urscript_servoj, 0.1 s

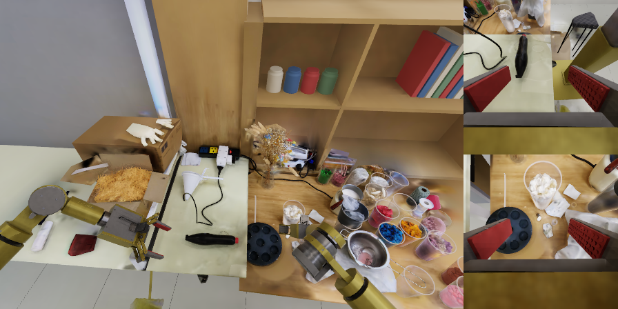R joints -99 100 -138 106 -35 -89 -133, 442 -240 176, 46 -6 -89, -11 -99 1, 83. L joints -94 -66 114 -110 -64 80 61, 364 219 246, -3 -71 -70, -100 5 0, 83. Torso joints 375. Base. Camera 60 1 963, 71 1 -71, 0 -100 0
servoj([-1.7194, 1.7400, -2.4142, 1.8531, -0.6038, -1.5550, -2.3224]) # right
rq_move(0) # right
servoj([-1.6407, -1.1436, 1.9922, -1.9273, -1.1212, 1.4018, 1.0683]) # left
rq_move(0) # left
set_torso([0.375])
set_base([0.000, 0.000, 0.0000])

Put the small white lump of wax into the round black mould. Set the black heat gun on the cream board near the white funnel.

set_base([0.007, 0.000, 0.0013])
